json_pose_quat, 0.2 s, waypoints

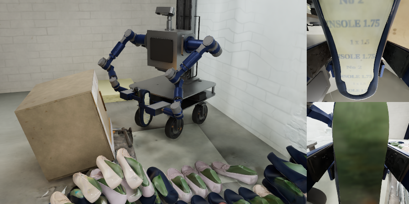R 351 78 368, 9 100 0, 100 -9 -1, 73. L 351 85 333, -9 -100 -1, 100 -9 0, 81. Camera 1574 1257 960, -70 -63 -34, -67 74 0
{"right": {"position": [0.351, 0.078, 0.368], "rotation": [0.480, -0.522, -0.475, -0.521], "gripper": 0.073}, "left": {"position": [0.351, 0.085, 0.333], "rotation": [0.475, 0.525, 0.481, -0.517], "gripper": 0.081}}

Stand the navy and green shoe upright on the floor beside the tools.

{"right": {"rotation": [0.482, -0.521, -0.471, -0.524], "gripper": 0.032}, "left": {"rotation": [0.475, 0.524, 0.481, -0.519], "gripper": 0.039}}
